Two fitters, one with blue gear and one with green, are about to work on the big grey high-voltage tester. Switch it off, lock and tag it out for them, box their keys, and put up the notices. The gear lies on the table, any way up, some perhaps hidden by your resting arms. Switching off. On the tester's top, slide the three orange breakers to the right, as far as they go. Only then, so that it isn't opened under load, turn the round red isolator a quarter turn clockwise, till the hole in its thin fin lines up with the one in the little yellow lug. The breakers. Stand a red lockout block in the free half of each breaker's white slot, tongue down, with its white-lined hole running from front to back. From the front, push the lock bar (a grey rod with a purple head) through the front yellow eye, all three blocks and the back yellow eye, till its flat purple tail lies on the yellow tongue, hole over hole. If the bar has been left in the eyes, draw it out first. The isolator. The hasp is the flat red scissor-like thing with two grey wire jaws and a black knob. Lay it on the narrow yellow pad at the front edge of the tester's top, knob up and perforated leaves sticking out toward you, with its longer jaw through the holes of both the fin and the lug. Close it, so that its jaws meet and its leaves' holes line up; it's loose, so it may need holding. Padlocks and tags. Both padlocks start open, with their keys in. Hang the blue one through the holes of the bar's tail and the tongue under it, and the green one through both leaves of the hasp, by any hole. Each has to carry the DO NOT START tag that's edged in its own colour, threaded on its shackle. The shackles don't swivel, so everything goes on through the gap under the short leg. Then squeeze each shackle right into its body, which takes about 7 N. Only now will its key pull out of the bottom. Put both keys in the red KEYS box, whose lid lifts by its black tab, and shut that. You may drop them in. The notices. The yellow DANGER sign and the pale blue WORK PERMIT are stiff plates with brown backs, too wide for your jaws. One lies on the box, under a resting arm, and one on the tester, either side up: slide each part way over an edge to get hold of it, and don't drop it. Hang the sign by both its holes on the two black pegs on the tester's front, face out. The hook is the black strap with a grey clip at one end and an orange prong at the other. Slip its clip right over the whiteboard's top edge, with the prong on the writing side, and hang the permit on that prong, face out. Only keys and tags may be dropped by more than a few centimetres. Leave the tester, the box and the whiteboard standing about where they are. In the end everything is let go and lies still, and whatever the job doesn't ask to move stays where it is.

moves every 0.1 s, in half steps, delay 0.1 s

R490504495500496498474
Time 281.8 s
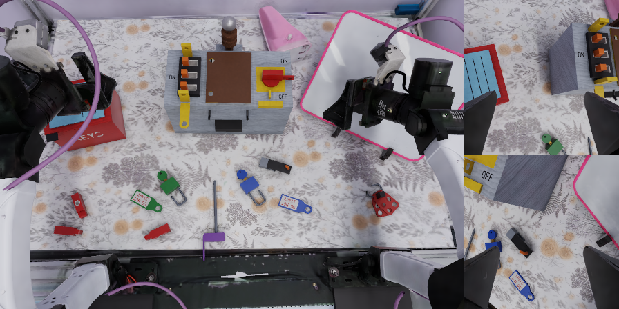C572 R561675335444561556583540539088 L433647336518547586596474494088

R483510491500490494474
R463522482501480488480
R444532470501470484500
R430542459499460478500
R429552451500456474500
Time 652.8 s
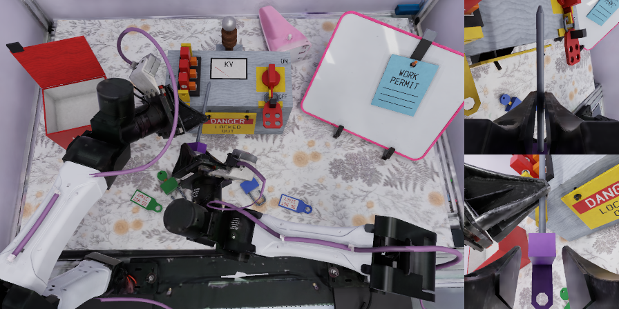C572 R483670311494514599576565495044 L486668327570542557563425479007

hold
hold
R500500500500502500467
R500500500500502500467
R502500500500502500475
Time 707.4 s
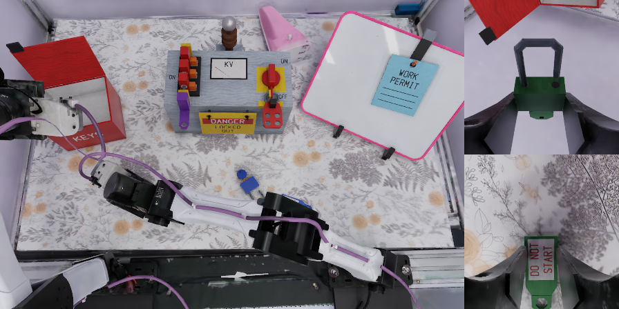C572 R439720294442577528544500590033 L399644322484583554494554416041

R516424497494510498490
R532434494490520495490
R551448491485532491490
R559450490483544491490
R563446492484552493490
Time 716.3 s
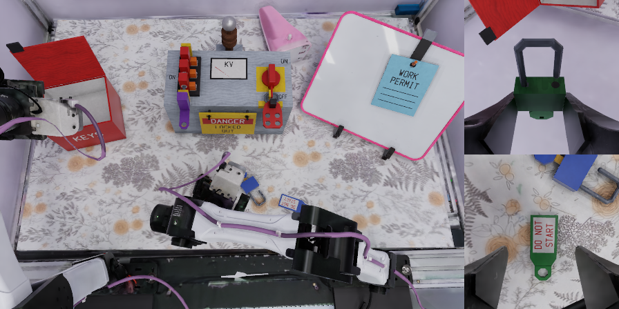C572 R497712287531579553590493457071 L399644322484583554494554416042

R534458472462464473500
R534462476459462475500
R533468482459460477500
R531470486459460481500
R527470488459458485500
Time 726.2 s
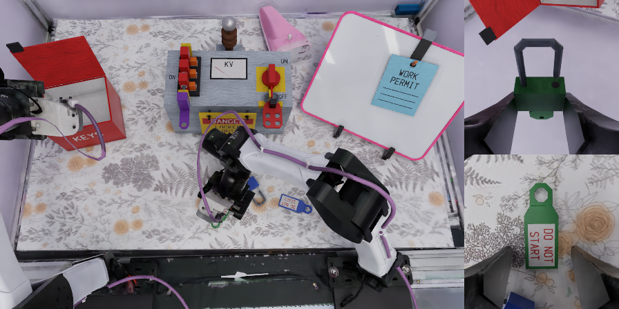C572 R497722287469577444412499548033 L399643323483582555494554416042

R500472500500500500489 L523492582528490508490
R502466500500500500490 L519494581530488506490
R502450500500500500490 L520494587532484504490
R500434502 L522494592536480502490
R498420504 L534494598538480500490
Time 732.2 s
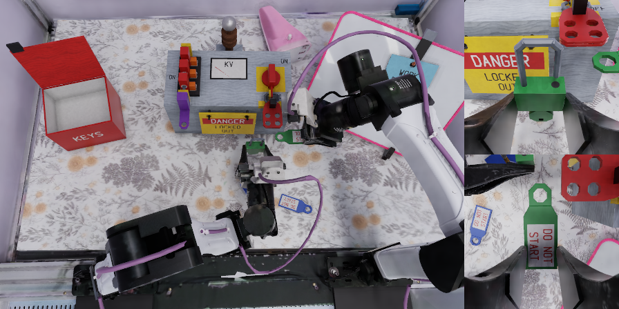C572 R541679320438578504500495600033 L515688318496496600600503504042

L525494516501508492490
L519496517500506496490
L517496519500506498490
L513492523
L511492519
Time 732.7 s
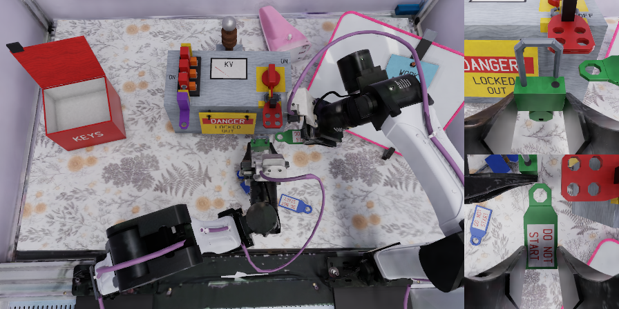C572 R541679320438578504500495600033 L517687320498495600600501502042

L511494513
L514494507
L514492507
L512492507
L512492507
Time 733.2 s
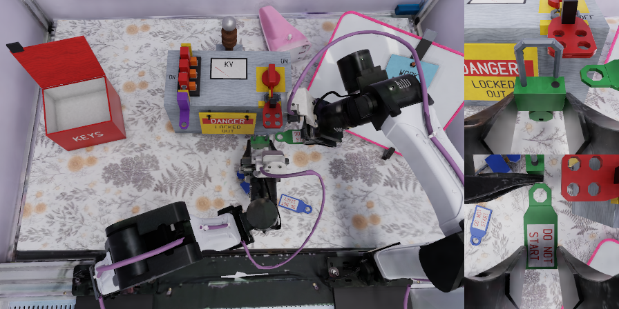C572 R541679320438578504500495600033 L517687321499496600600501501042

L510494505
L506496504
hold
hold
hold
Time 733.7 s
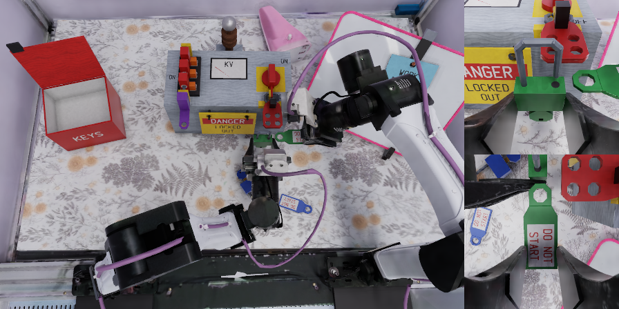C572 R541679320438578504500495600033 L519686321501495600600500499042

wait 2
R498498498
R496496498498498502490
R494496498
R492494499496498502490
R492494499
R490494499
R490494497
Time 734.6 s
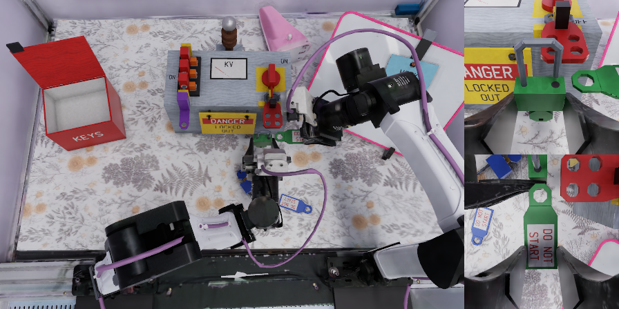C572 R541679320438578503500497600033 L519686321501495600600500499042

R488494497
R486494497
R486494497
R488494497
R490494499
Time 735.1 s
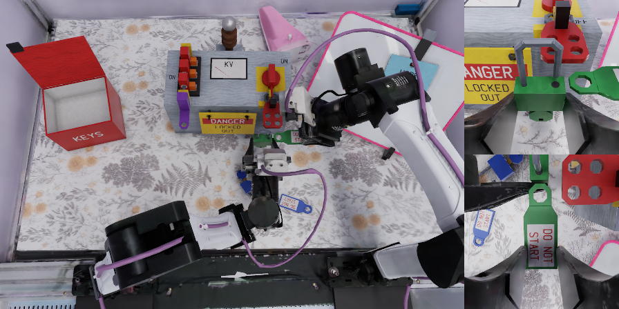C572 R540679320438578502500498600033 L519686321500495600600500499042

R488494499
R488496501
R488498501
R490500503
R490498503
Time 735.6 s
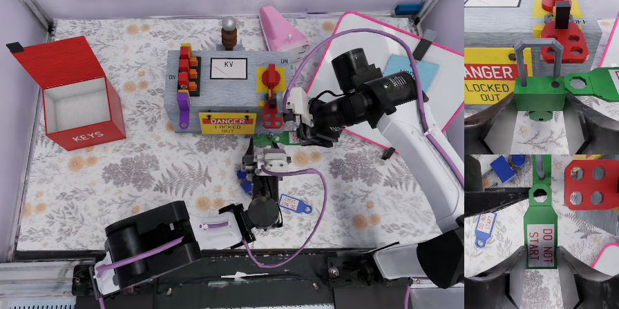C572 R539679319438578501500498600033 L519686321500495600600500499042

R490498505
R488498505
R488498507
R487498509
R487498509
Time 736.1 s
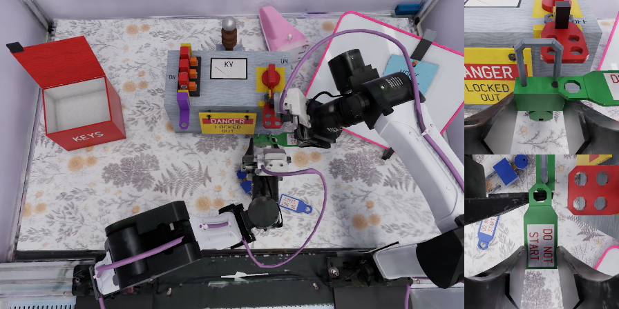C572 R537679318438578500500499600033 L519686321500495600600500499042

R487496511
R487496509
R487496511
R487498511506500500490
R489498511506500500490
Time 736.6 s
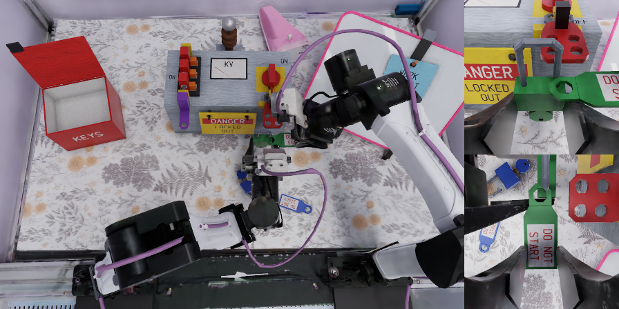C572 R536679318437578500499500600033 L519686321500495600600500499042

R493498512506500500490
R495498512
R497498510
R497498510
R499500508
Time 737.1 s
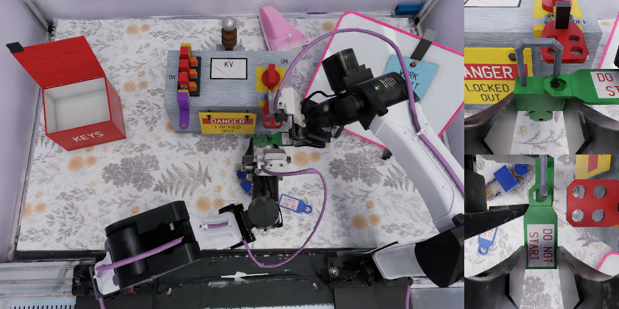C572 R535678319437577501499499600033 L519686321500495600600500500042

R502500506
R502500504
hold
hold
hold
R502498500
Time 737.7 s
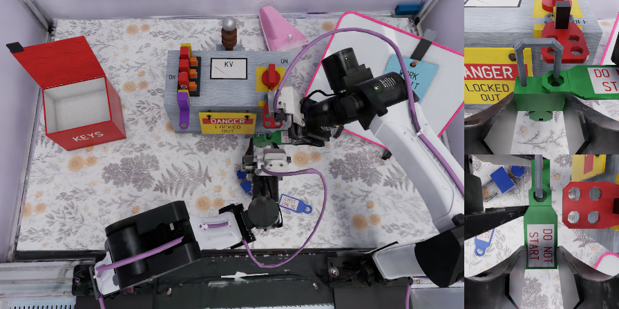C572 R534678320437577502499497600033 L519686321500495600600500500042

R502496500502502500490
R500494498
R500494496
R500492496502502500490
R500490496
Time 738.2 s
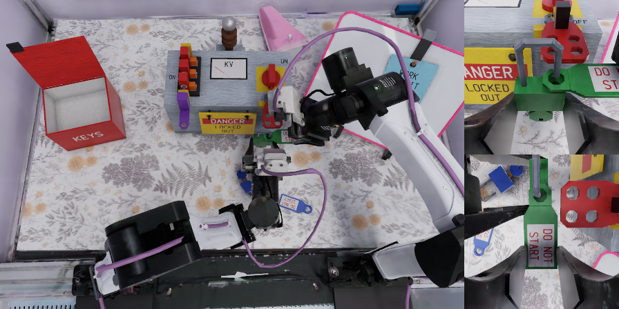C572 R534678320437578502500497600033 L519686321500495600600499500042

R500490496504502500490
R500486496506502502490
R500484496506502502490
R500480494506502502490
R503478492
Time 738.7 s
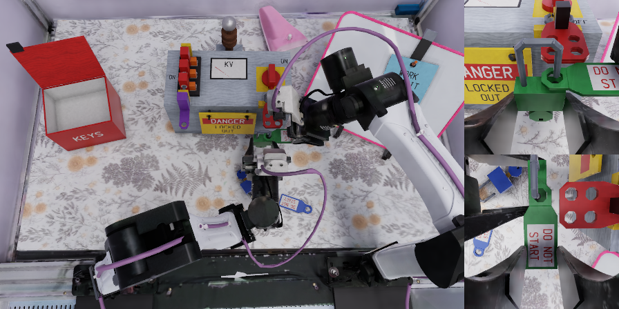C572 R534678320437578503501497600033 L519686321500495600600499500042

R503476492
R503474492
R503472492
R503472490
R505470490
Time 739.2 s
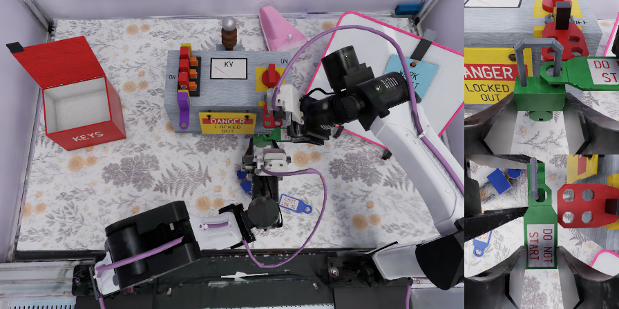C572 R534676320437578504501495600033 L519686321500495600600499500042

R505474490
R505480490
R505486490
R505486490
R505486490
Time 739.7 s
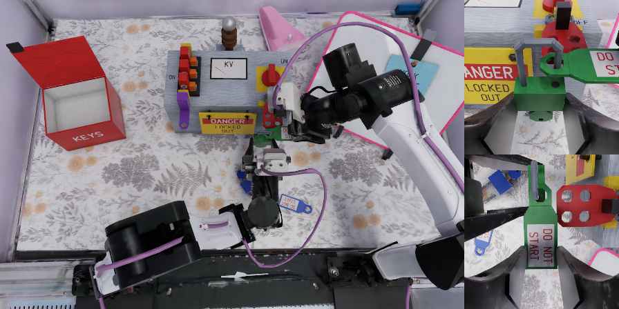C572 R534674320437578505501495600033 L519686321500495600600499500042

R505486490
R505488490
R505490492
R502496494
hold
R500504500
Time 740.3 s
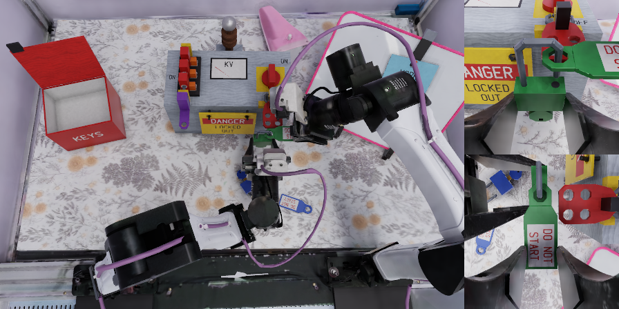C572 R534672319437577506501494600033 L519686321500495600600499500042

R500504500
R500504502
R500504502
R500504502
R500504502
hold
R500504502
hold
R500504504 L500502502
R500506506 L500502504
R499506508 L500504506
R501506508 L500504506
R501506510500498500490 L499506508
R499504510 L499506510
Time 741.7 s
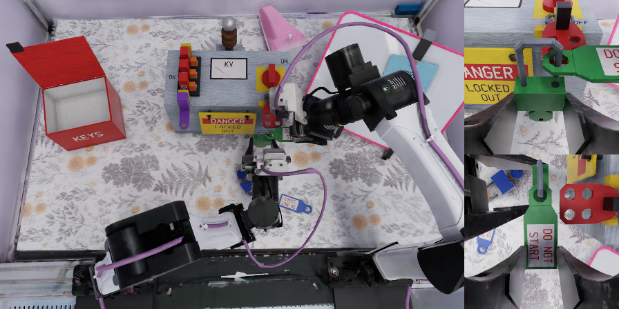C572 R534673319437577505501495600033 L518686321500495600600499500042

R499504512 L499508512498500502490
R499504512500496502490 L501508512
R501502510 L503508510
R502500506 L504506506
L506504504
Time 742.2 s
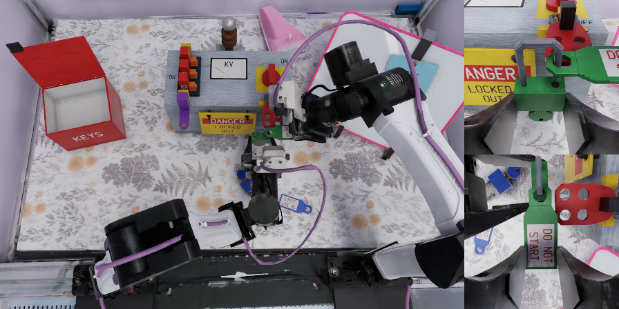C572 R534674321437578505501495600033 L518687323499496600600500501042

L504504504
L504504504
L504504504
R496498500 L504502504
R496500502 L502502504
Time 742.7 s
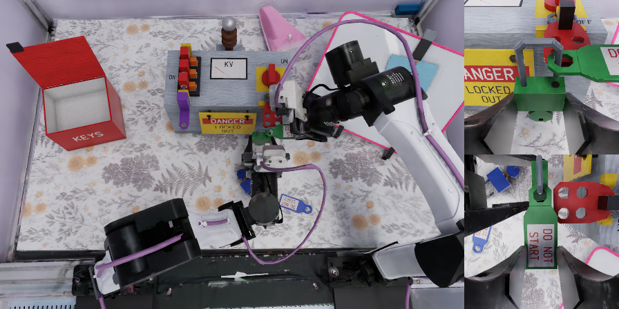C572 R535673321437578504500494600033 L518687323500496600600500500042

R496500504 L502502506
R498500504 L500502506
R500498504 L500500506
R500498504 L500500504
R500498504 L500498504
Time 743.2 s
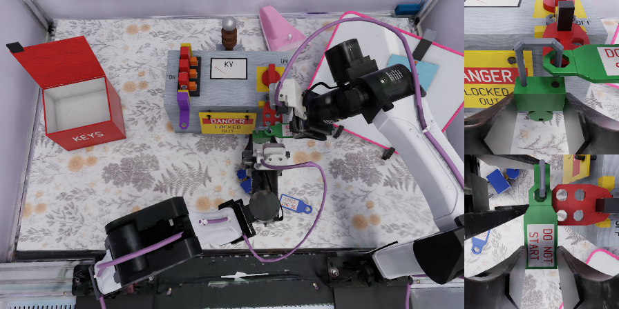C572 R534673322436577504500495600033 L518687324500496600600500500042

R500500504 L500500504
R500500504 L500500506
R500500504 L500498506
R500500504 L500498506
R500500504 L500498504
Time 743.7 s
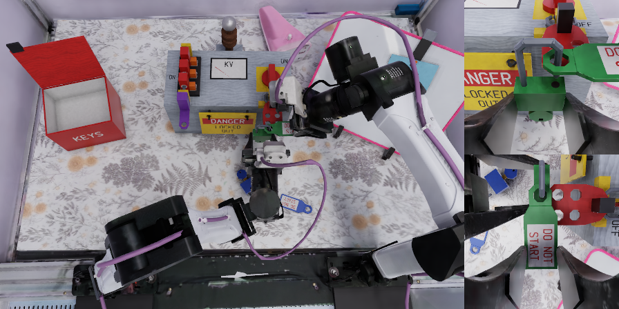C572 R534673323436577504500495600033 L518687325500496600600500500042

hold
hold
R500498500
R498496500 L498496500
R498496500 L498494500
